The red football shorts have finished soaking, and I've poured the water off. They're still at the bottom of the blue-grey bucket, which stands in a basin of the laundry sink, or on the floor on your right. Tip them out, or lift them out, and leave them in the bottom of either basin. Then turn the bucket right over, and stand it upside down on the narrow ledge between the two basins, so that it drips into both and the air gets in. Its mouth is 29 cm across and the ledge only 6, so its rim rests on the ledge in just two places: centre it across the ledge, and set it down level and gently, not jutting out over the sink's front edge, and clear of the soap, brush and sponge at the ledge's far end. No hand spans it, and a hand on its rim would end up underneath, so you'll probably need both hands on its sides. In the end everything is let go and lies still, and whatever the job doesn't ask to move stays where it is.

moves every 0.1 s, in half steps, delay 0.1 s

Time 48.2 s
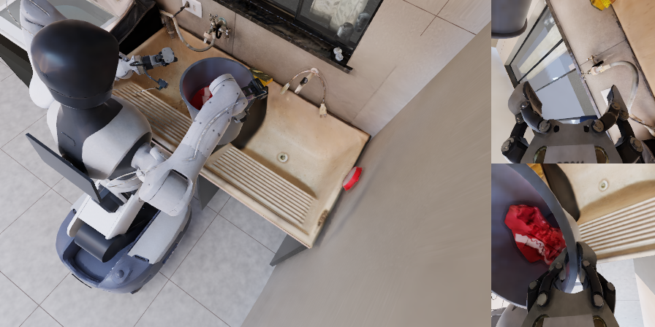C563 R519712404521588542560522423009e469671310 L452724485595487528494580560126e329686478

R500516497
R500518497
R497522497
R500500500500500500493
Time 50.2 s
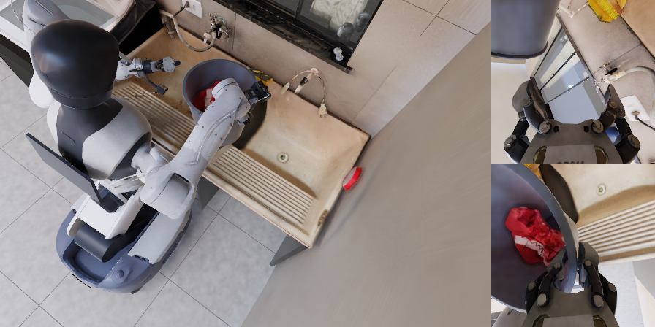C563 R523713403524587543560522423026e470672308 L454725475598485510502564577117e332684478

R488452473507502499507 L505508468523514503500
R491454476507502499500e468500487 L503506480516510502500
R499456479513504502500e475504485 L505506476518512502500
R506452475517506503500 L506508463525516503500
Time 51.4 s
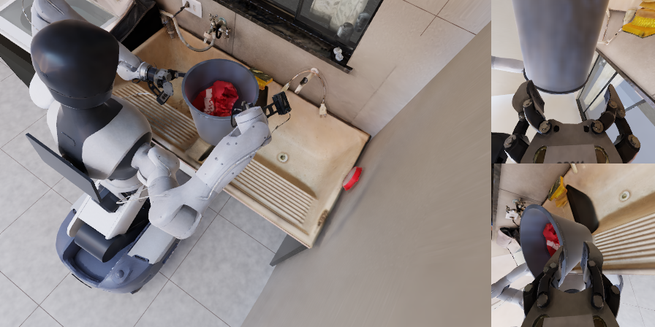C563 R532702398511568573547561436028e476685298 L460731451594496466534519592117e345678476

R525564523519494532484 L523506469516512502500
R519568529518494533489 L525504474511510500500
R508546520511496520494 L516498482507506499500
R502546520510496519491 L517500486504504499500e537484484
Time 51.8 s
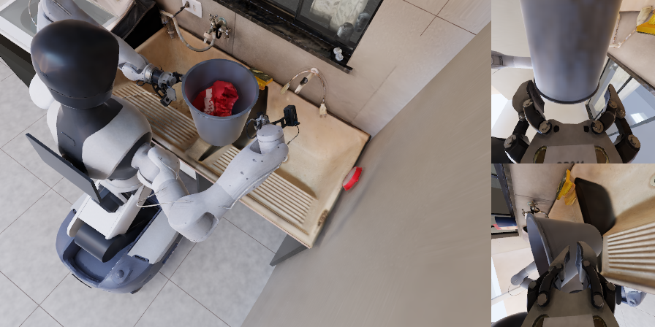C563 R538713403495557582534578447009e486694298 L464732445591500459541510591117e354674473

R501554530514492526492 L523502483504506499500e547482480
R501550524509494521500 L517504486506504500500
R498550524509494521500 L516502490504502499500
R494556534514492526500 L520500486
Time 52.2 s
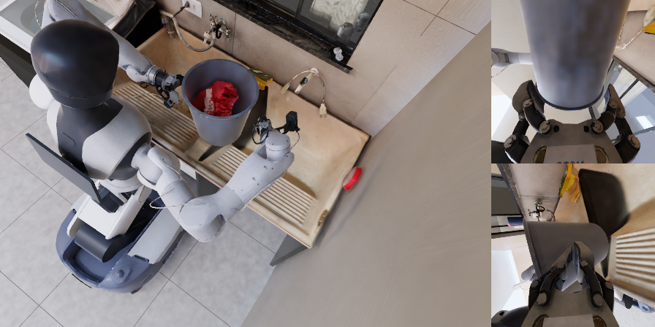C563 R538721408485548586525586456000e492701299 L468732442590501456544508590117e360672471

R495554527509494521500 L519500488501504499500e533490482
R492548524508494520500 L513500490e533488479
R492544527509494521500 L511500495
R492550527508494520500 L510500496
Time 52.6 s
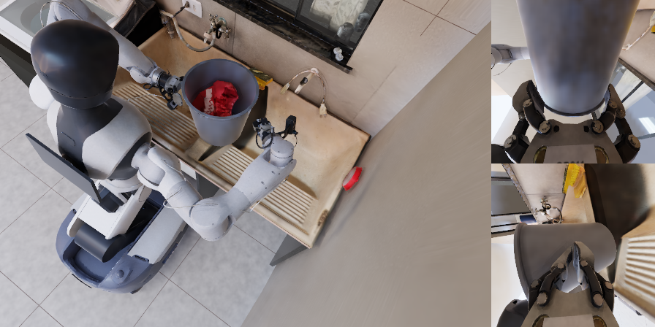C563 R538729414475537589513593465000e498707302 L471733440589501454545507589117e366671468

R493536518505496514500 L507498496
R491530514503496511500 L506498494501502499500e519492485
R493526513504496510500 L504500496e522490482
R493526513504496510500 L504502499
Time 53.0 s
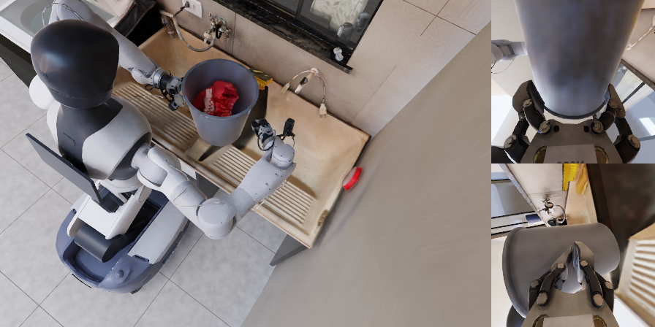C563 R537735418470530590505595470000e502712304 L473733439589500454546506588117e368670467

R493522510501498507500
R491518508501498507500 L503498500
R491516505500496506500
R491518505500496506500 L503498500e516492485
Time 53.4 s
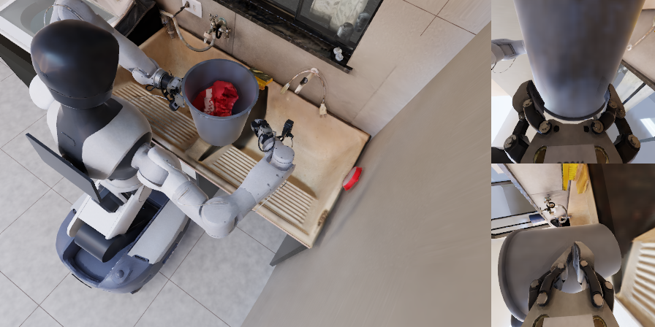C563 R537738420468527591501596472000e504714305 L473733439589501454546506588117e370670465

R491514505 L503498500e519490482
R491514505501498504500 L501500499
R493514504
R493512501
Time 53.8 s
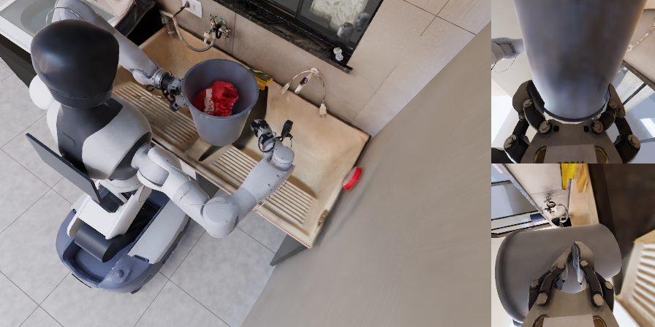C563 R537739421467525591499596474000e504716306 L474733438589501454546506588117e372669463

R494508500
R494506500
R494506500
R494506500
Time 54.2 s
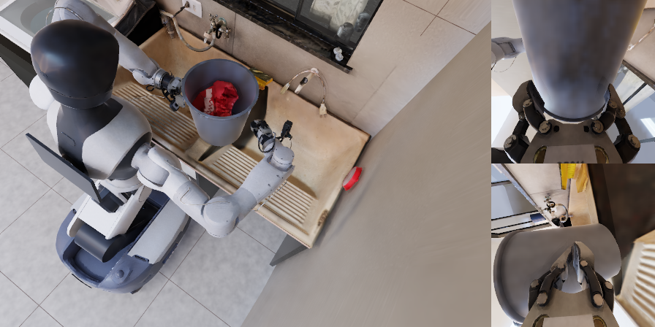C563 R537740421467524591499596474000e505716306 L474733438589501454546506588117e372668463

R494506500
R496504501
hold
hold
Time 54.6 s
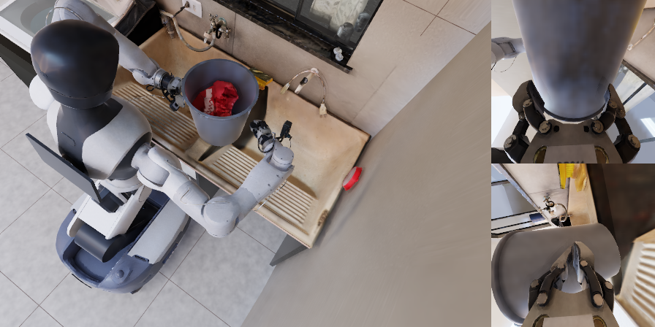C563 R536740421466525591498596473000e505716306 L474733438589501454546506588117e372668463

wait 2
R490496507 L507498499
R484494512 L514496497
R487494510 L513494496
R490494507 L510496496
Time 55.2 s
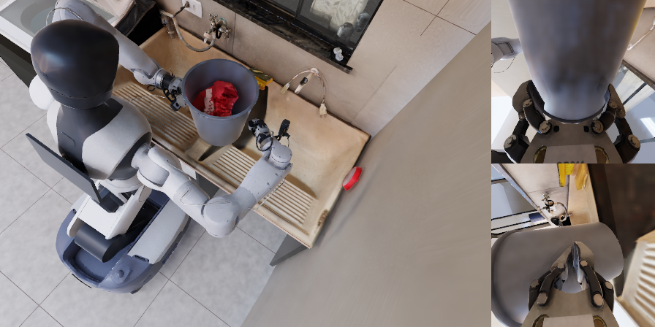C563 R534740423466525591498596473000e505716306 L475732438589501454546506589117e373668463

R493494507 L510498496
R493494507 L510498496e516496488
R496494504 L507498496e514496486
R493496504 L506500497
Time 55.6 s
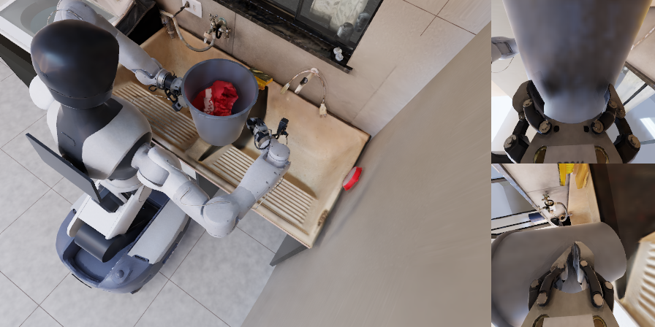C563 R533740424466525591498596473000e504716306 L477732438589500454546506589117e375668462

R489494505 L507498496
R486494505 L509498495
R482494504 L510498493
R480494505503496503500 L510498493
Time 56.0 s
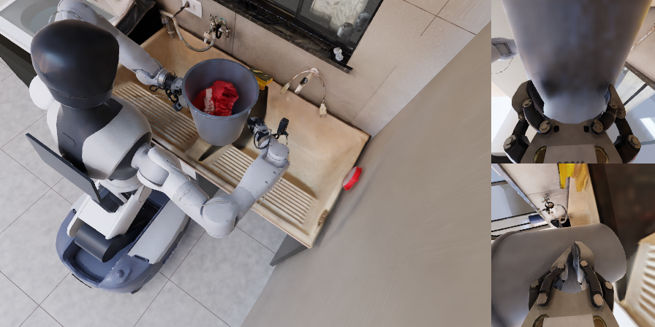C563 R533740424468526591499596472000e504715306 L478732438589501454546506589119e376668461

R477494505503494503500 L509500492
R474494505503494503500 L507500493
R474494505503492503500 L507500493
R474494505503492503500 L504500493
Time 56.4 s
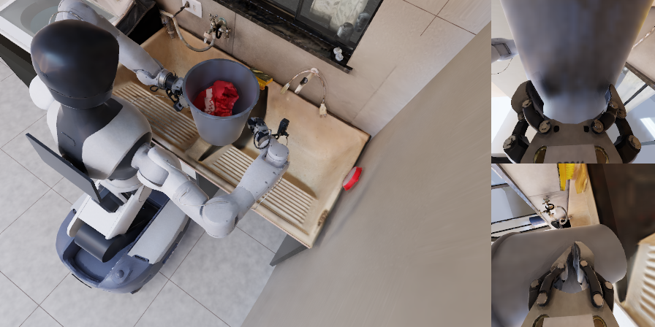C563 R534740424470526592498596472000e504715305 L478732438589501454546506589120e376668460

R474494505503492503500 L504500493
R474494505503492503500 L504500493
R474494505503492503500 L504500493
R474494505503492503500 L504500493
R474494505503492503500 L504500493
R474490505503492503500 L504494493
R474484505503492503500 L504490493
R473472509503490503500 L500478497
R470458512504490502500 L497464500500500497500
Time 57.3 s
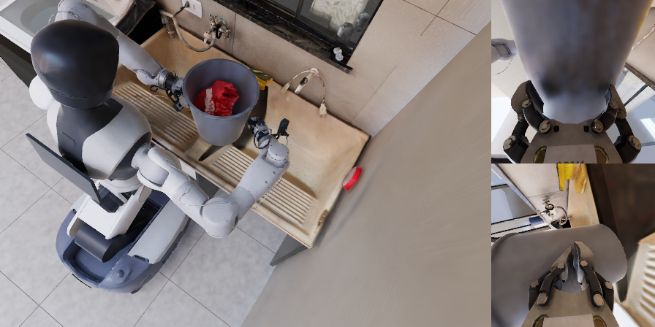C563 R534740424469527591497596471000e504715306 L478731438589501454546506589120e375667460

R463450525506488500500 L487456510500496497500
R457452536504486502500 L478456515499494499500
R447452548506484503500 L470456526493492501500
R441454554507484502500 L465458533487492504500
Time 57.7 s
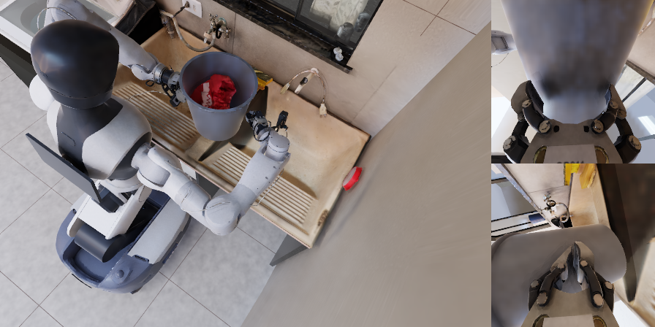C563 R530734429466528590498595470000e507720309 L475725441590501457542508590120e369663459

R437460555507482502500 L462464536479492507500
R435466554507482502500 L460468536472490508506
R435468551507484502500 L460476536467490509500
R435472548507484502500 L461482535466492511500
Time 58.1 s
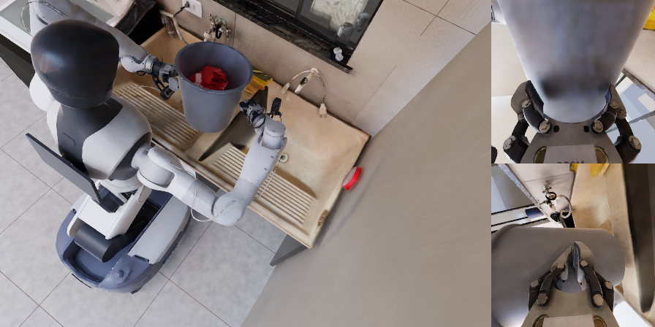C563 R522731440459528587500595470000e512732318 L466719449593501464535526590120e358660458

R435480543507484502500 L461490535466494511500
R437484538507486502500 L463492533464494509500
R441488531504488502500 L470494529463496511500
R446488524504488502500 L474492528463498511500e446518522
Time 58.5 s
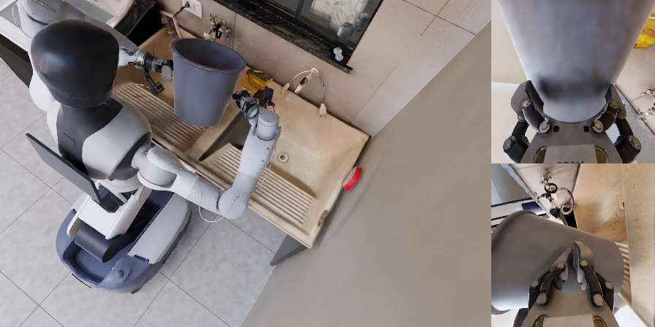C563 R514730449455526585502596471000e515741327 L459719456595500469526552581120e349659459

R452488513504490502500 L480492519464500509500e444524526
R457488505504492502500 L487488515463500508500
R465488495504494502500 L496492504463502508500
R468490489501494501500 L499492499466502508500e470520518
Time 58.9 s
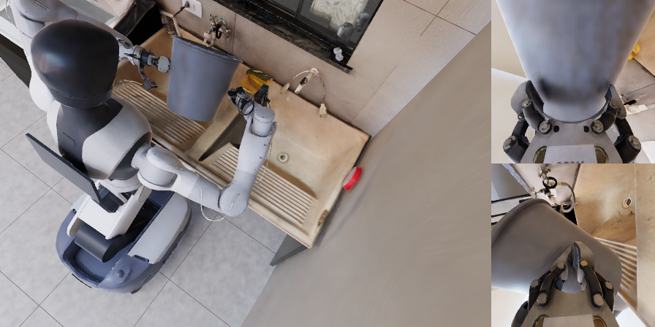C563 R509729451453526585502596472000e515743329 L454718462596500471519575564120e341662462

R472490488501494501500 L500496492466504511500e458530526
R472484485504492502500 L500490492463502508500
R473484484504492502500 L503490489463502508500
R475486485503494503500 L502492487463504508500e460542530
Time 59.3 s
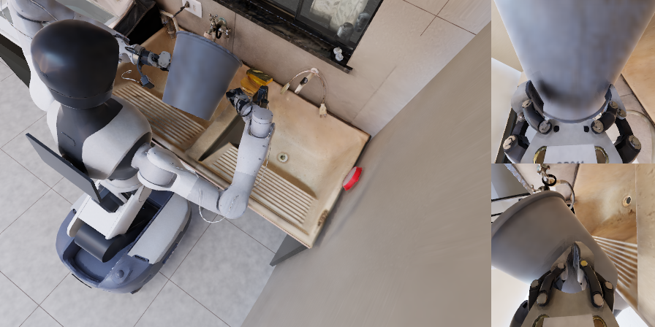C563 R508729449453526585503596472000e515741326 L454719463596501472512590542120e336666465

R475488485503494503500 L502494487463504508500e454552536
R473486487504492502500 L502492490462504506500
R473488487503494500500 L503492489465504506500
R473490487501494501500e496478482 L503492489465504506500
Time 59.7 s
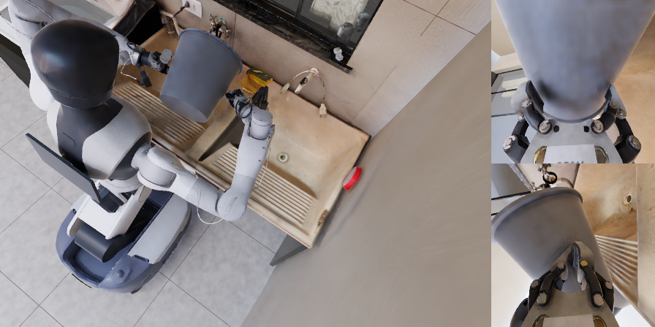C563 R507728447454526585502596472000e514738323 L454720462596501472503599515120e330673470

R472490485501494501500 L502490490465506506500e483532517
R472490485 L502490490465506506500e483532517
R473488487503496503500 L503490492465506506500
R475492488503498503500 L504490493465506506500
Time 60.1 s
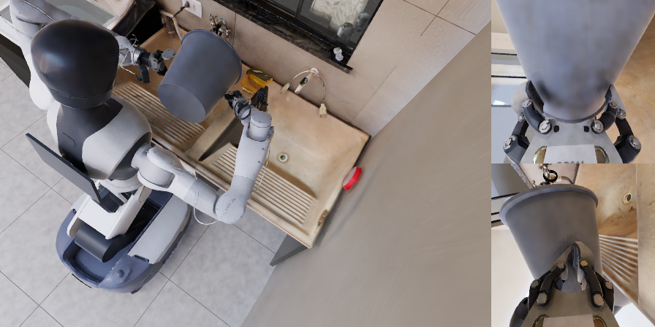C563 R506727445454526585502596472000e513734319 L454721463596501470495599487120e327678473

R472492488 L504490493465506506500
R472490488500496500500 L502488493465506506500
R473488490501498501500 L502486493466506508500
R475486491 L503482494466506508500
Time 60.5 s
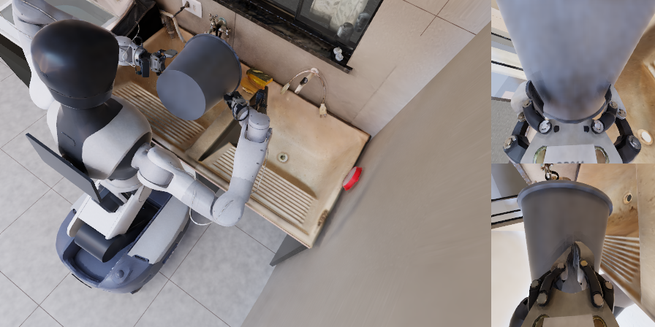C563 R506725443457525586501596473000e511730315 L454723463595501468486591461120e326682475

R476488492 L504482493466504508500
R476486495 L503482494465502506500
R476482495 L502482493465502506500
R477482497 L502482493463502508500
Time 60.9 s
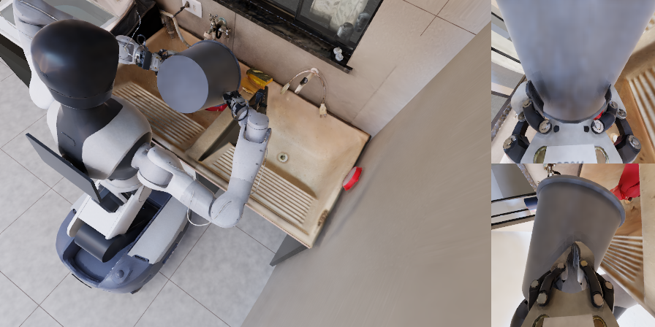C563 R505723442457525587501596473000e511728314 L454723463594501467478576438120e326684476

R477484500 L503482494465502506500
R479484501 L503482494466502508500
R483490497 L504486490466502508500
R486494494 L509490486466502508500e500516508
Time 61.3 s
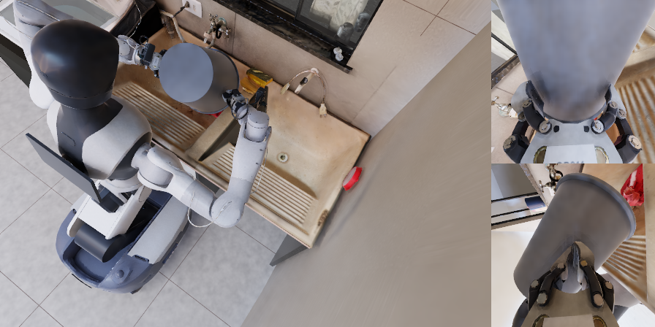C563 R505721442457525587501596473000e511728314 L454723463594501467472554421120e325685477

R493502484 L516500473464502509500e511516512
R501508475 L521504464463502508500
R512514466 L529510450464502509500
R519516459 L537512443466504511500
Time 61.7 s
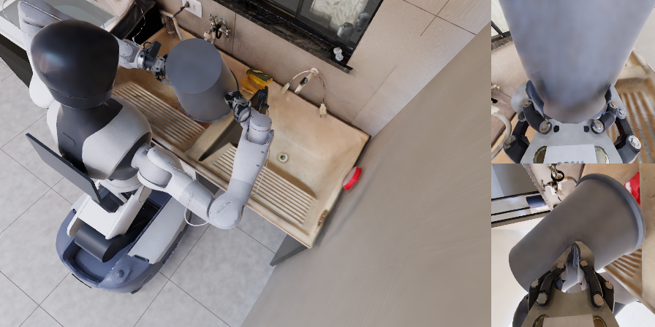C563 R508721438457524587502597474000e509724311 L458725459595500468469528409119e328687479

R522518457 L538512439469504508500
R522520457 L538512436472504508500
R522520454 L537510434477504505500
R521518455 L537506434484504501500
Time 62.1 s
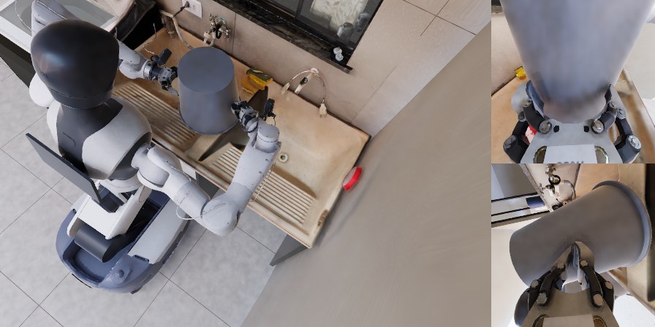C563 R515725429457525587502596473000e505717306 L465730450595502469469504405119e338689481

R508510473 L524498455493504498500
R503508475 L521492458497506497500
R505506470 L524492455499504496500
R506506472 L525492454499504496500
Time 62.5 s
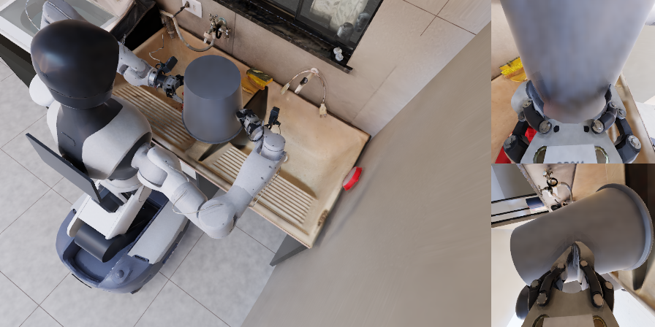C563 R520727422457525587502596473000e502714304 L470733443595502469469498405119e346690483

R496502484 L513488468499504496500
R493500487 L512484472500504494500
R495498486 L513484468500504494500
R495498486 L513484468500504494500
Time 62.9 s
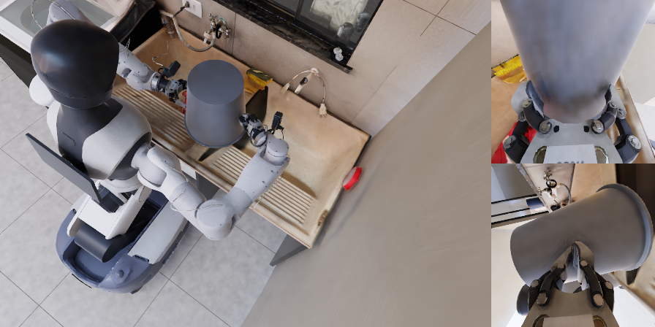C563 R523729418457525587501596473000e501712303 L473734439595502469469498405119e351690483

R493498490 L512484472500506494500e524488493
R492498491 L509484475499506496500e523486492
R489500494 L506484477500504494500
R489498494 L506484477500504494500
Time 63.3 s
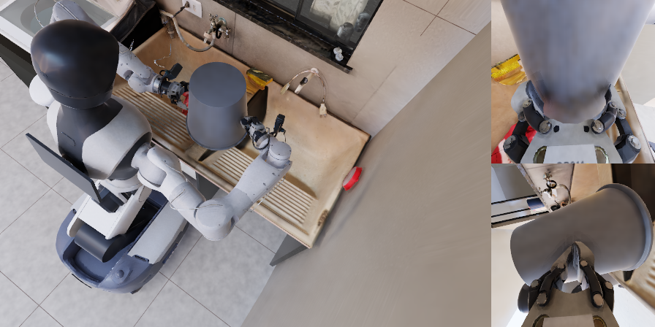C563 R525729416457525587501596473000e500712302 L475734437595502469469498405120e354689482

R489498494 L506486475499504496500
R490498493 L508484476499504496500
R489498494 L506482477500504494500
R487496498 L505482482500504494500e510488493
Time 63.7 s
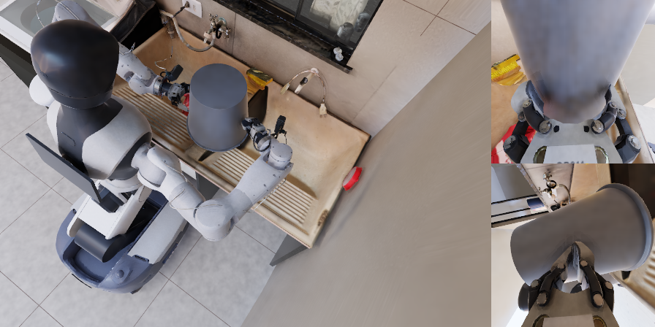C563 R526729414457525587501596473000e500711302 L476735435595502469469497405120e356689482

R484496501 L503482483500504494500e510486493
R484498501 L502484484502506496500
R483498502 L502484484500506497500
R483498502 L502484484500504497500
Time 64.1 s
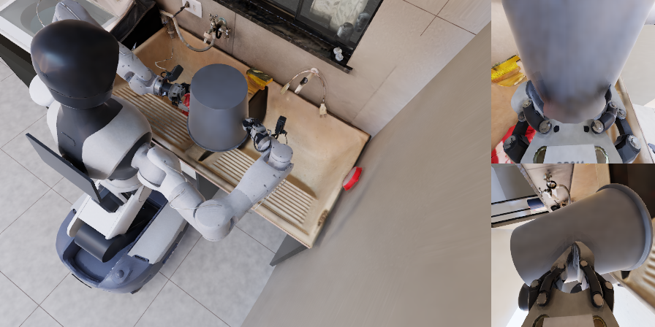C563 R526729414457525587501596473000e500711302 L476734435595501469469497405120e357688481

R483498502 L502484484500504494500
R483498502 L502484484500504494500
R483498502 L502484484500504494500
R483496502 L502486484502504496500
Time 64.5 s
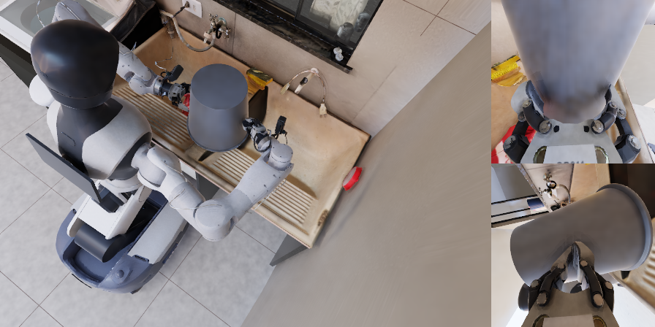C563 R526729414457525587501596473000e500711302 L476734435595502469469497405120e357688481

R483496502 L502486484502504496500
R483498502499496501500 L500486486499504496500
R483500502 L499488484499504496500
R483502502499496501500 L499494484496504496500
R483506502496494501500 L497498486493504496500
R483510502496494501500 L497500486494506497500
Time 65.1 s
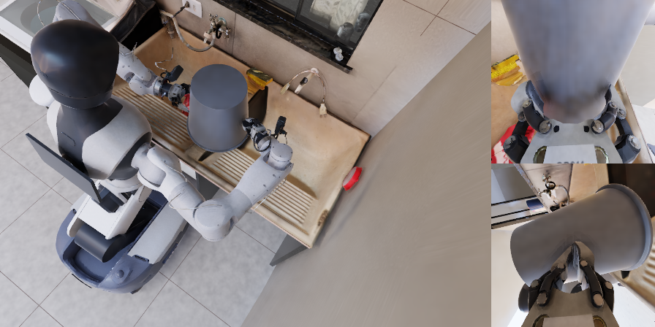C563 R526729414457527586501596471000e500711302 L476735435595501469469496405120e357688481

R484510504 L499500487497504497500
R486506503 L499496487
R486508503 L499496487e513490493
R487508504 L499498487502504496500e516490493
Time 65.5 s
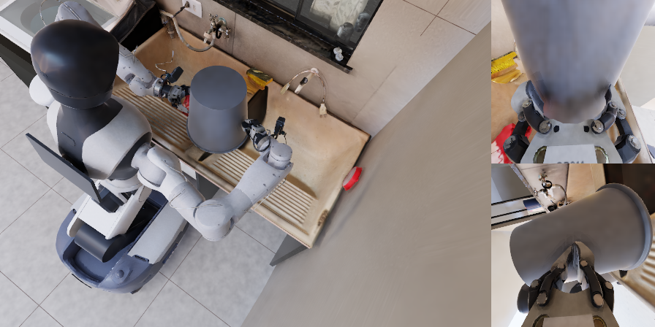C563 R525731414457528586501595469000e500711302 L475737434595500469469494405120e358690482

R489508503 L500496486
R489508503 L502496487
R489510503 L502496487
R489508503 L500496489
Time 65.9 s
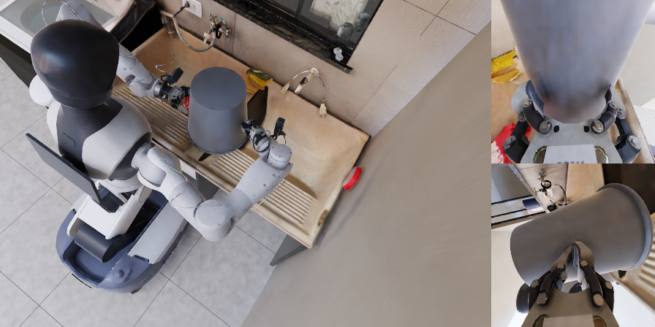C563 R525733414456528586502595470000e500711302 L475739434595500469469495405120e360689481

R489506503 L500494489
R489506503 L500496489e511492495
R489506503 L500494489e511490495
R489506503 L500494489
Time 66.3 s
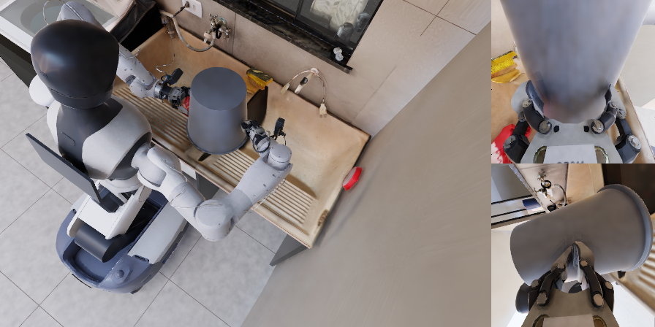C563 R525733414456528586502595470000e500711302 L475739434595500468468495405119e360688481

R489506503 L500494489
R489506503 L500494489
R489506503 L500494489
R489506503 L500494489
R489506503 L500494489
R489506503 L500494489
R493506501 L500494489
R496506501 L500494489
R500504500 L497494489
R504502499 L496494490
